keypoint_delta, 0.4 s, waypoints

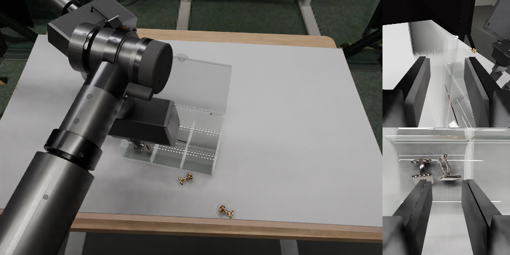R -78 542 421, 11 95 29, 97 -4 -23, 19. L -88 443 533, 78 25 -57, -58 -8 -81, 23. Camera 585, 2 76 65, 100 -2 0

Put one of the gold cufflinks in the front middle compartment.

R490480504488500502513499496 L499499498503500504498499496
